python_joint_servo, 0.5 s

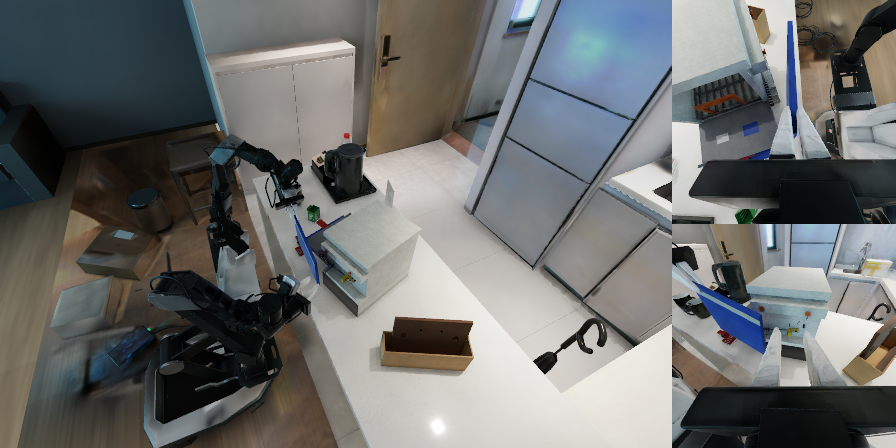R joints -30 55 -8 -42 60 -6, 223 -295 269, 86 51 -9, 51 -86 1, 30. L joints -45 105 -91 30 -31 36, 260 -18 271, 6 -80 -60, -100 -1 -9, 10. Camera 87 -825 1055, 27 66 -70, 93 -38 0
right.servo_j([-0.518, 0.962, -0.143, -0.736, 1.055, -0.110])
right.gripper.move(0.030)
left.servo_j([-0.790, 1.830, -1.594, 0.521, -0.537, 0.629])
left.gripper.move(0.010)

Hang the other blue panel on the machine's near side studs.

left.servo_j([-0.951, 1.974, -1.737, 0.408, -0.294, 0.330])
left.gripper.move(0.000)
